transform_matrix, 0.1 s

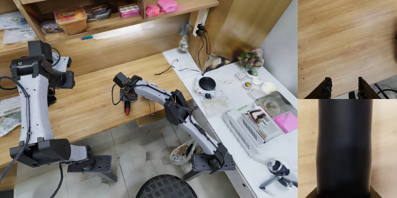R 380 143 23, 30 21 -93, 8 -98 -20, 33. L 277 356 306, 46 1 -89, 1 -100 0, 30. Camera -162 17 857, 54 -1 -84, -1 -100 0
right matrix: 0.952 0.079 0.295 0.380 0.015 -0.977 0.212 0.143 0.305 -0.198 -0.931 0.023; gripper: 0.033
left matrix: 0.886 0.011 0.464 0.277 0.009 -1.000 0.006 0.356 0.464 -0.001 -0.886 0.306; gripper: 0.030

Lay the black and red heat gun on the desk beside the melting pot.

right matrix: 0.949 0.080 0.304 0.381 0.011 -0.974 0.224 0.144 0.314 -0.210 -0.926 0.029; gripper: 0.000
left matrix: 0.885 0.009 0.465 0.277 0.008 -1.000 0.005 0.356 0.465 -0.001 -0.885 0.306
